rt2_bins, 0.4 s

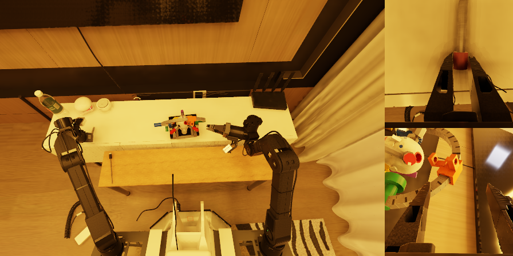R 420 -98 220, 22 98 1, -29 6 96, 59. L 475 558 16, 45 -3 -89, -5 -100 0, 14. Camera 34 -14 982, 45 0 -89, -1 -100 0

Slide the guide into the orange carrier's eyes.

0 128 128 127 128 128 128 104 132 111 161 126 129 133 255
